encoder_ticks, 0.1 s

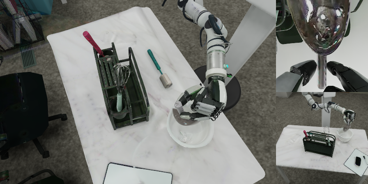R joints 59 -113 -150 57 -8 -32 -38, 705 -48 365, 47 -85 -23, 88 46 10, 17, tips 20 66 164, 18 109 171, 2 86 100, -18 84 90, -36 85 87. Camera 951 -144 941, -45 -8 -89, -17 99 0
2724,765,346,2701,1957,1684,1612,17,20,66,164,18,109,171,2,86,100,-18,84,90,-36,85,87

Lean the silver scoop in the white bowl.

2694,773,350,2672,1983,1723,1626,0,20,66,164,18,109,171,2,86,100,-18,84,90,-36,85,87
